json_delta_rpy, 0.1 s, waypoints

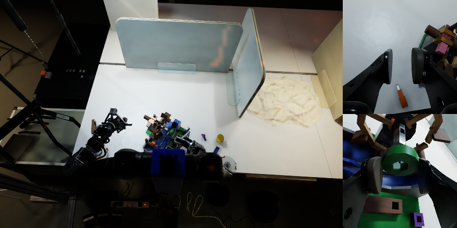R 302 -14 119, 60 77 -23, 75 -45 49, 46. L 319 270 238, 67 -19 -71, -10 -98 17, 26. Camera -200 -13 1278, 48 1 -88, 4 -100 1

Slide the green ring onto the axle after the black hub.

{"right": {"position": {"x": 3.0, "y": 11.0, "z": 2.6}, "rotation": {"roll": -0.1, "pitch": -0.2, "yaw": -0.2}, "grip": 0.39}, "left": {"position": {"x": 0.2, "y": 0.4, "z": 0.0}, "rotation": {"roll": 0.1, "pitch": 0.1, "yaw": 0.0}}}
